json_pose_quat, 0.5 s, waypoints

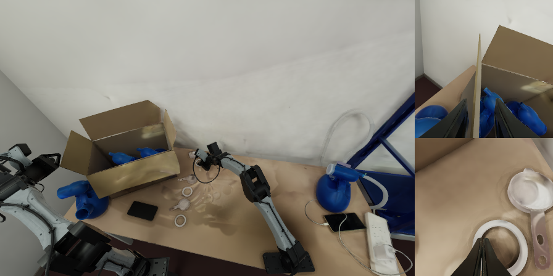R 527 69 20, 29 69 -66, 92 -38 -1, 4. L 322 613 404, 92 17 -36, 31 -86 40, 30. Camera -69 9 880, 69 0 -72, -4 -100 -3
{"right": {"position": [0.527, 0.069, 0.020], "rotation": [0.230, -0.759, -0.505, -0.341], "gripper": 0.004}, "left": {"position": [0.322, 0.613, 0.404], "rotation": [0.074, 0.785, 0.253, 0.561], "gripper": 0.030}}

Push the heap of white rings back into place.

{"right": {"position": [0.504, 0.091, 0.017], "rotation": [0.232, -0.761, -0.503, -0.337], "gripper": 0.003}, "left": {"rotation": [0.074, 0.785, 0.253, 0.560]}}
